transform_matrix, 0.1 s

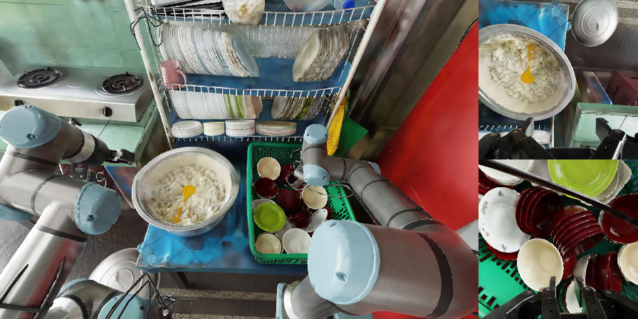R 500 -306 191, 15 -19 -97, 69 73 -4, 29. L 371 379 441, 49 2 -87, -3 100 0, 87. Camera -79 29 964, 66 -4 -75, -2 -100 3
right matrix: -0.713 0.686 0.145 0.500 0.661 0.726 -0.187 -0.306 -0.234 -0.037 -0.972 0.191; gripper: 0.029
left matrix: -0.869 -0.032 0.494 0.371 -0.027 0.999 0.017 0.379 -0.494 0.001 -0.870 0.441; gripper: 0.087

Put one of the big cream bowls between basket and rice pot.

right matrix: -0.701 0.700 0.136 0.504 0.675 0.713 -0.189 -0.311 -0.229 -0.041 -0.972 0.167; gripper: 0.030
left gripper: 0.088
